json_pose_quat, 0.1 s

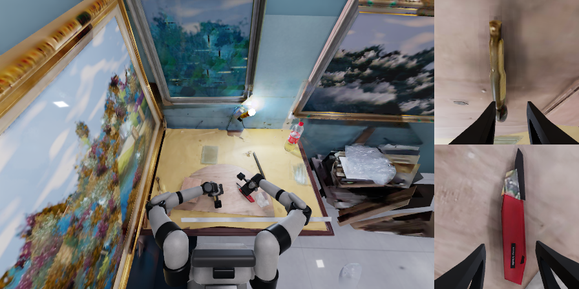R 448 -191 69, 15 16 -98, 64 -76 -2, 49. L 436 31 68, 25 14 -96, -22 97 8, 29. Camera -57 30 1223, 62 -2 -79, -1 -100 2
{"right": {"position": [0.448, -0.191, 0.069], "rotation": [0.047, -0.934, -0.340, -0.098], "gripper": 0.049}, "left": {"position": [0.436, 0.031, 0.068], "rotation": [0.134, -0.105, 0.984, 0.057], "gripper": 0.029}}

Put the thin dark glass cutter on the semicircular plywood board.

{"right": {"position": [0.433, -0.208, 0.097], "rotation": [0.037, -0.936, -0.338, -0.096], "gripper": 0.050}, "left": {"position": [0.446, 0.080, 0.074], "rotation": [0.136, -0.121, 0.980, 0.078], "gripper": 0.030}}
